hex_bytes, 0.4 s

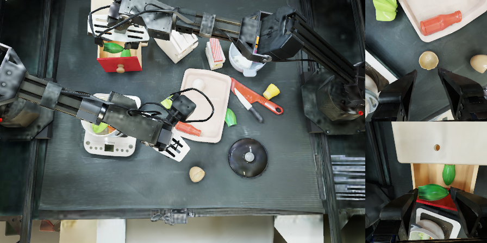R -201 695 382, -38 91 15, 93 38 4, 55. L -63 733 112, 4 100 9, 79 2 -62, 38. Camera 806, -1 97 22, 100 1 0

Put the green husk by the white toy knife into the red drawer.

8057FE7FB7FF7FA7F63218007FC7F680080080067B
